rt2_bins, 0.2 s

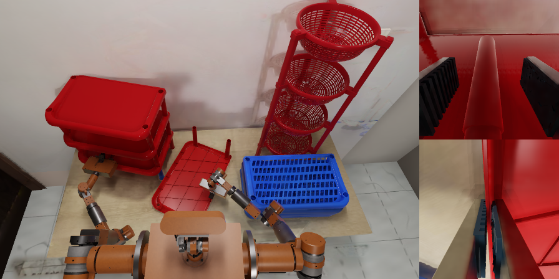R 451 -91 28, 23 -11 -97, 45 90 0, 3. L 641 533 185, 97 -21 -14, -21 -98 1, 49. Camera -127 -26 1444, 56 -2 -83, -1 -100 2

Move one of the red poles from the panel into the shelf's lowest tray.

0 128 128 128 128 128 128 255 128 128 128 128 128 128 115
